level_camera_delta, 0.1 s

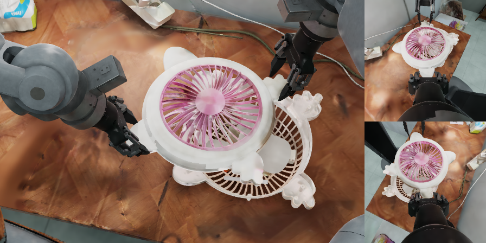R 189 840 547, -24 97 -5, -22 0 98, 56. L -78 845 434, 40 90 16, 35 0 -94, 66. Camera 986, 0 87 48, 100 0 0

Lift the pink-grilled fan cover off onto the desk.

R482500499499503501459 L481501506499503500460
